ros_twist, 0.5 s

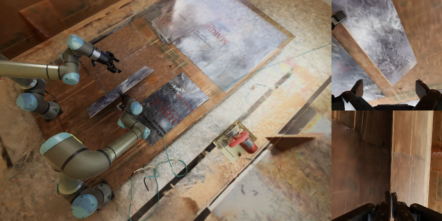R 536 109 87, -6 82 -56, -5 56 83, 4. L 648 200 257, 47 -24 -85, 42 91 -2, 87. Camera 527 -471 1097, 19 23 -95, 77 -63 0

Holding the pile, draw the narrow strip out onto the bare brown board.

right_twist: {linear: {x: 0.002, y: -0.022, z: -0.078}, angular: {x: 0.00, y: 0.00, z: -0.01}}
right_gripper: {position: 0.000}
left_twist: {linear: {x: 0.000, y: 0.000, z: 0.000}, angular: {x: 0.00, y: 0.00, z: 0.00}}
left_gripper: {position: 0.087}
